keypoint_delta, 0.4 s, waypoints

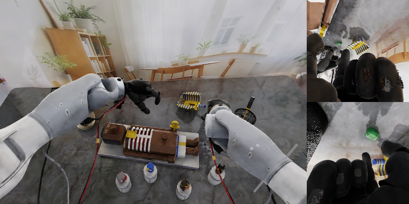R 239 661 501, -31 91 28, -65 0 -76, 33, tips -18 -129 217, -4 -164 201, -6 -114 116, 1 -118 100, 4 -112 83. L -20 560 467, 43 82 -38, 57 8 82, 43, tips -24 141 199, -14 189 192, -14 134 98, -5 130 90, 3 129 80. Camera 711, -1 75 66, 100 2 0

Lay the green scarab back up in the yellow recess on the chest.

R502536501502500504496500498t501500500i500500500m500500500l500500500 L500500500498500496503501504t500499500i500501500m500500500
